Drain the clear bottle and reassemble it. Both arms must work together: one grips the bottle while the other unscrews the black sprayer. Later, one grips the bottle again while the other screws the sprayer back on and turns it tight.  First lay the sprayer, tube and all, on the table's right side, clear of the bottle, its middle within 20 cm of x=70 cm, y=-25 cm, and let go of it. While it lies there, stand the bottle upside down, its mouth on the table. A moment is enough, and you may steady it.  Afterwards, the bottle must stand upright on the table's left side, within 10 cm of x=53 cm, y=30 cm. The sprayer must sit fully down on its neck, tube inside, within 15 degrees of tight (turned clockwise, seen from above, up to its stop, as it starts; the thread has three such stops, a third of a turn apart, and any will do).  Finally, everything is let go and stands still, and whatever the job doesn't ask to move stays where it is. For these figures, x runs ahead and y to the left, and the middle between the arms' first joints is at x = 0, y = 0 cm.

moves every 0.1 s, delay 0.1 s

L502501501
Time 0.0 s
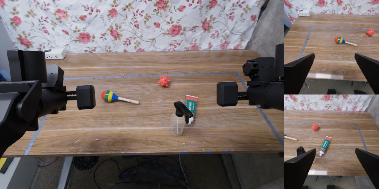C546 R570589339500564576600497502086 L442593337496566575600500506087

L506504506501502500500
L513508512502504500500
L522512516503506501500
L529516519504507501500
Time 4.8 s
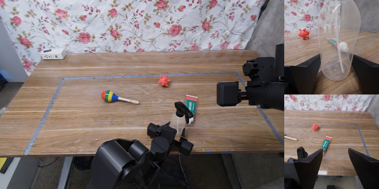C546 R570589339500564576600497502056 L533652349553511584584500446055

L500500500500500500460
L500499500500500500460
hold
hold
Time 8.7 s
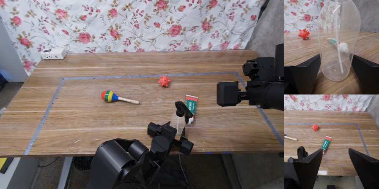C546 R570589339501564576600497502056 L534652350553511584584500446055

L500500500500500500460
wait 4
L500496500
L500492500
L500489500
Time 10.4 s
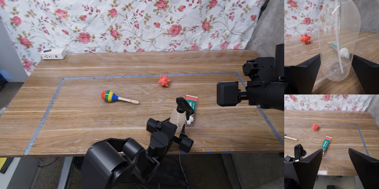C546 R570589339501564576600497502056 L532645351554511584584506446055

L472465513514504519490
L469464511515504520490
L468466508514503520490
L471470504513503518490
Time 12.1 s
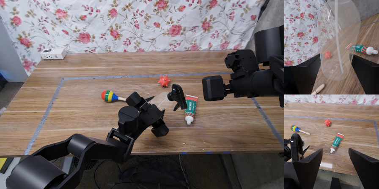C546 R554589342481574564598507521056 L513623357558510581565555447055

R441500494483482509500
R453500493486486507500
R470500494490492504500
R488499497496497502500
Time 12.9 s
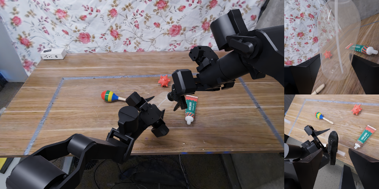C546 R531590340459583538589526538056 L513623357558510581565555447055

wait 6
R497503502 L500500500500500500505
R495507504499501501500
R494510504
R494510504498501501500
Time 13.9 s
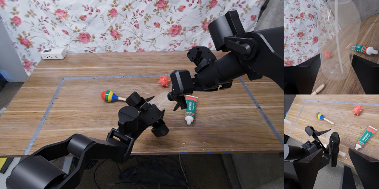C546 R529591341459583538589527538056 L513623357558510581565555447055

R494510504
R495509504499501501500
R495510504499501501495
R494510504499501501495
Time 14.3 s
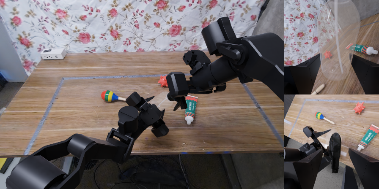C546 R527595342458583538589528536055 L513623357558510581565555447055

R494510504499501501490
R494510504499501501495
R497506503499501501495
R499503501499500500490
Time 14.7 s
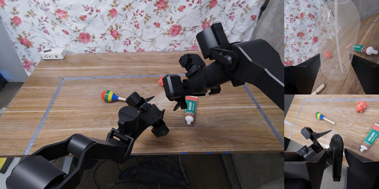C546 R525599344457582537589530535040 L513623357558510581565555447055

R500501500500500500490
R500500500500500500490
R500501500500500500490
R500500500500500500495
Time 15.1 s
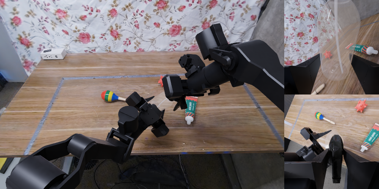C546 R525599344457582537589531535028 L513623357558510581565555447055

R500500499500500500490
R500500500500500500495
R500500500500500500495
R500500501500500500495
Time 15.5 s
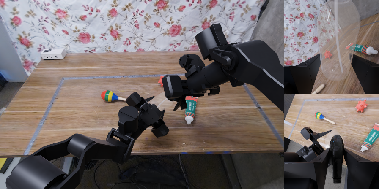C546 R525599344457582537589531535027 L513623357558510581564555447055

R500500500500500500505
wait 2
R500501500509483492500 L500500500502502498500
R500501500519465484500 L500500500505504496500
R500500500525456479500 L500500499506506495500
R501500501525456479500 L501500499506506495500
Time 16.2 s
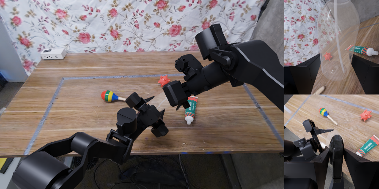C546 R524599344456582537576512564027 L513623358561505579565555447055

R501500500524457479500 L500501499504503497500
R501499501525457479500 L499501500
R501500501525457479500 L499502500
R501500501525457480500 L499503500
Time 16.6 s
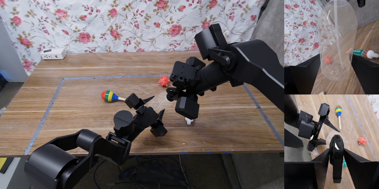C546 R524598344456582536515466593027 L513623358564498577565555448055

R503496499515474488500 L498504501
R505492497505491496500 L497506502
R506489496 L497507503
R507488496 L497508503
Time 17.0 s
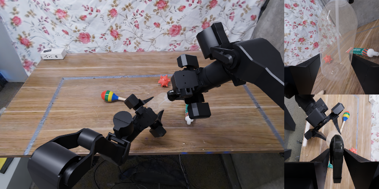C546 R525597343455582536489455589027 L512625358564499577565555448055

R506489496 L497507503
R506489496 L497506503
R505489495 L497507503
R503488494 L496507504
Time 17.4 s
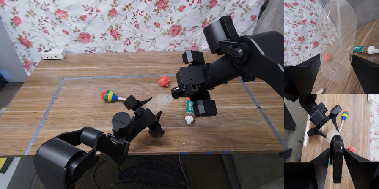C546 R527593342456582537490455589027 L511627359564498577565555448055

R502488494 L497507503
R502487494 L497506503
R501492496 L498504502
R500492497 L498504502
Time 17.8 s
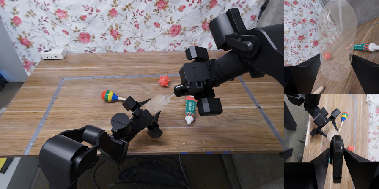C546 R528588340456582537490455589027 L509630360564498577565555448055

R500492496 L498504502
R500492496 L499504502
R500493496 L498504502
R500493497 L498504502
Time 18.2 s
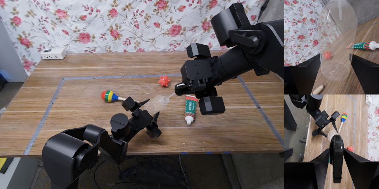C546 R528586338456582537489454588027 L509631361564498577565555448055

R500492497 L498504501
R500494497 L498503501
R501496498 L499502500
R501496499 L499503501
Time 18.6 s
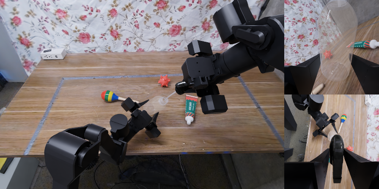C546 R528583337456582537489454588027 L508633362564498577565555448055

R501496498 L499503501
R500495498 L499502501
R500496498 L499503501
R500496498 L499503501
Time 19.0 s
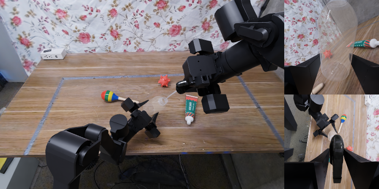C546 R528581336456582537489454588027 L507634362564498577565555448055

R500496498 L499503501
R501496498 L499503501
R502496499 L499503501
R502496498 L499502501
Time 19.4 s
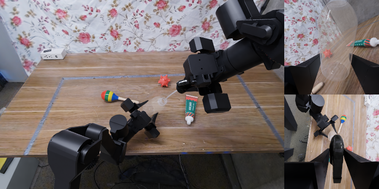C546 R528580336456582537489454588027 L507634362564498577565555448055

R502496498 L499503501
R502496498 L499503502
R502497499 L499502502
R501498500
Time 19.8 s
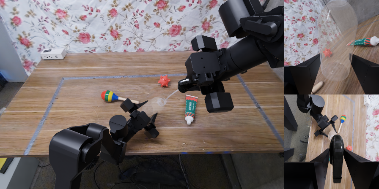C546 R529579335456582537490454588027 L507635363564498577565555448055

hold
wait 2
R500500501
R500502505500502500500
R500504511500504502500
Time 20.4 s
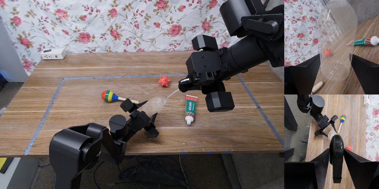C546 R529579335456582537490454588027 L506635363564498577565555447055

R501507518500507503500
R502510524500509504500
R503512528500510505500
R504515532500511506500
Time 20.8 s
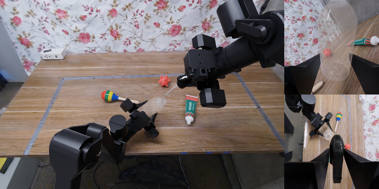C546 R530582343456580542500454589027 L506635363564498577565555447055

R505516535500513507500
R507519538500515508500
R509520540500516509500
R512523542500516510500
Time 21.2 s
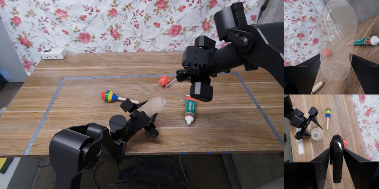C546 R533589357457575550521454586027 L506636363564498577565555447055

R514524542501517511500
R516527541501517511500
R519528540501518512500
R522529538501518513500
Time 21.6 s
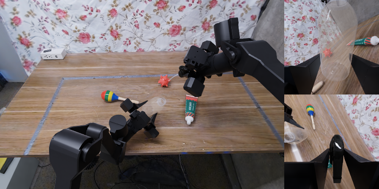C546 R540600375460567562551459576027 L506636363564498577565555447055

R524530536501518514500
R526530533501518515500
R528531530502518515500
R529530525502517516500
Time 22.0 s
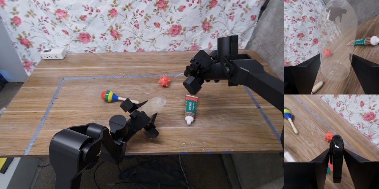C546 R549611387465560572573469561027 L506636363564498577565555447055

R530530521503516516500
R531529518503516516500
R531528514503515516500
R531526509503515516500
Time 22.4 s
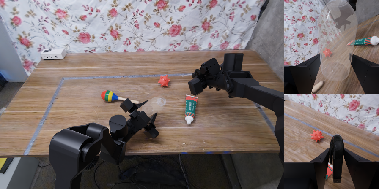C546 R563625395472548583591487538027 L506636363564498577565555447055

R530524505504514515500
R530522502504513515500
R528521500504511515500
R526520497504510514500
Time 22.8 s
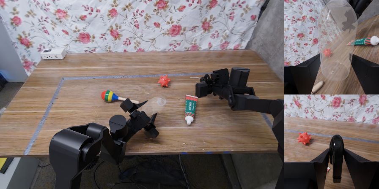C546 R575634396480538590598505520027 L506636363564498577565555447055

R524517495504510513500
R522514493504509512500
R520513492503508511500
R517510492503506510500
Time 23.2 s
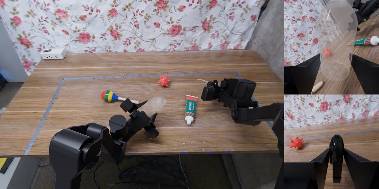C546 R584640393485530594598520509027 L506636363564498577565555447055

R514508492503506508500
R512507493503505507500
R509506494502504506500
R508504495502503504500
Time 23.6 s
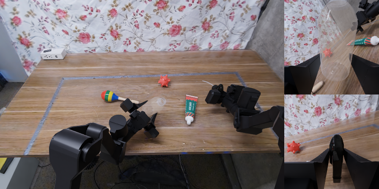C546 R588642390489525596596529503027 L506636363564498577565555447055

R504502497501501503500
R502501499
hold
hold
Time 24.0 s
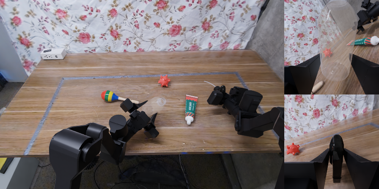C546 R590643389490524597595532502027 L506636363564498577565555447055

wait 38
R499503500500500499490 L499495500500495501490
R500506500 L497492501500491502490
R500507500 L497489501500489502490
R500506500 L496489502500488503490
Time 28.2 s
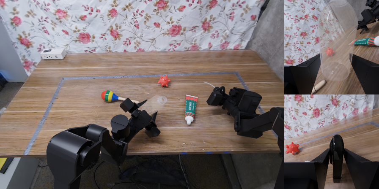C546 R590645389490524597595532502026 L506633363558499582568556452055

R504504501500500500540 L496488502501488503490
R510502501500500500540 L496489502501488502490
R513500502500500500540 L498494500511493522490
R512500502500500500529 L499498500521496542490
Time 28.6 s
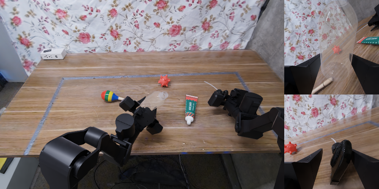C546 R592646389490524597595532501065 L504629364545500589570562465054

R512499502500500500513 L499501500527498553490
R512499502501500499505 L500500500527498553490
R507496501 L501500499527498552490
R503495500 L500500499527497553490
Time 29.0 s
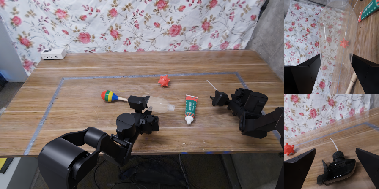C546 R597646390491524597595532501086 L504628364544500590501600499054

R500493500 L500501500527497553490
R500492500 L500501500527498553490
R499495500492503501460 L500500500527498553490
R498498501485506503460 L500500500527497552490
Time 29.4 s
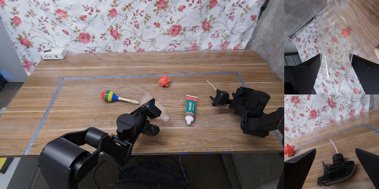C546 R597643390491526596595533500071 L504627364544500590435569532054

R498499501481507503475 L500500500526497552490
R499499500481507503500 L501500500526498553490
R499498500482507503510 L500500500516499532490
R499499501482508503500 L500500499506500511490
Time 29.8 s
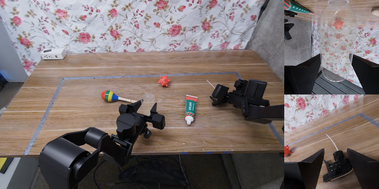C546 R597644390499551586592534481046 L505627364544500590410501544054

R499499500481508503500
R499499500481507503500
R499499499481507503500
R499500499481507503500
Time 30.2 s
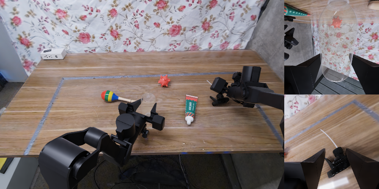C546 R596644390504572569588530464045 L505627364544500590410504544054

R499500499485506502500 L500502500
R499500500489504502500 L500505500
R500500500491503501500 L500506500
R500499500493503501500 L500505500
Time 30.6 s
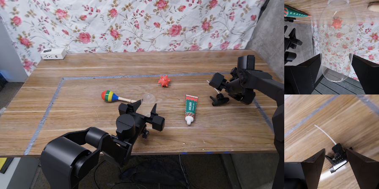C546 R596644389506583555584525453045 L505628363544500590410504544054

R500500500494503501500 L500505500
R499500500497513508500 L500505500
R500500500500523515500 L500504500
R500499500502528518500 L500505500
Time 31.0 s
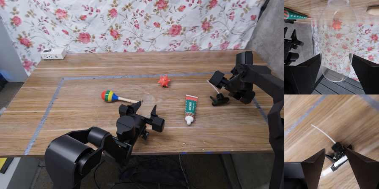C546 R595644389507586550576528442045 L505630363544500590410504544054

R499500500502523515500 L500504501
R499501500502528518500 L500504501
R500500500502535522500 L500504501
R500498500503532520500 L500504500
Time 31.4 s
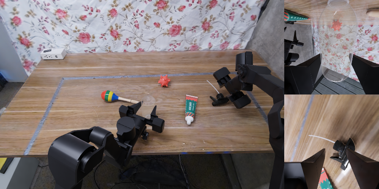C546 R595645389507587550539543419045 L505631364544499590410504544054

R500499500503534522500 L500504500
R499500500503540526500 L500506500
R500500500502532520500 L500506500
R500499500502533521500 L500506500
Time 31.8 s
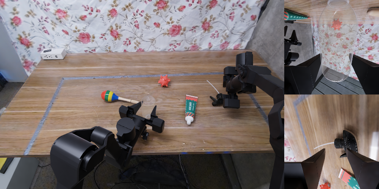C546 R595645389506586550480550416045 L505631364544498590410504544054

R499499500503541526500 L500504500
R500499500503551533500 L500504500
R500499500504551532500 L500505500
R500499501504550532500 L500505500
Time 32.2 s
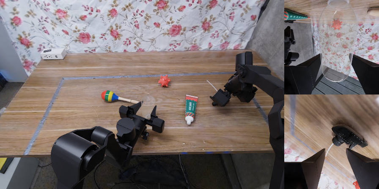C546 R594644389505587550416531455045 L505631364544497590410504544054

R500500500503550532500 L500505500
R500499500502530519500 L500505500
R500499500501510506500 L500504500
L500505500
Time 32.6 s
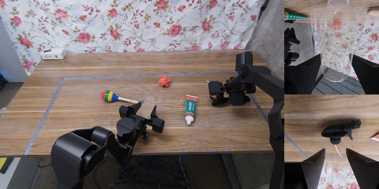C546 R594644389505586550400506500045 L505631364544497590410504544054

L500505500
L500504500
L500504500
L500505500
L500505500
L500505499
L500504500
L500504500
L499503500
L500504499
L499504500
L500504500
L500503500
L500503500
hold
L500503500
L500503500
hold
L500503499
L500502500
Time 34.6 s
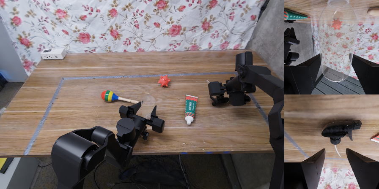C546 R594644389505586550400507498045 L505631364544497590410503544054

L500503500
L500502500
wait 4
R500506501500499500500 L499498499
R499512502500498500500 L499494499
R500514503500497500500 L499491499
R501514504500497500500 L500490499
R500512505500497500500 L500488500
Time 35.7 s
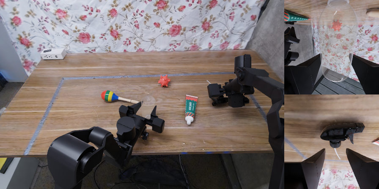C546 R594648390504586551400507496045 L505631363544501590410503544054

R501512505 L500486501
R500507504500498500500 L500489500
R501507504 L500493500494500485490
R500507504500498500500 L500495500487501472490
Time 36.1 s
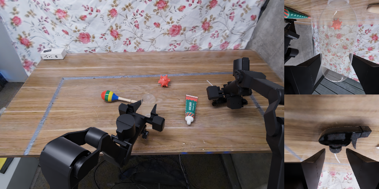C546 R594652392502586551400507493045 L505628363544501590411508544054

R500507504 L500495501486501468490
R500506504501498500500 L500495500487501472490
R501506505 L500495500488501475490
R500506504500498499500 L499495501489501476490
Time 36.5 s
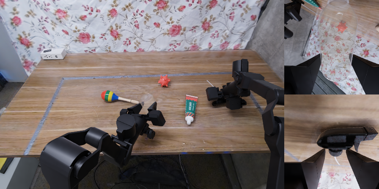C546 R594655393501586551401506491045 L505628364544501590421548538054

R500506504 L499496501490500478490
R500503502 L500495501495500486490
R500501501500500500460 L500496500489501476490
R500501500500500500460 L500495500482501462490
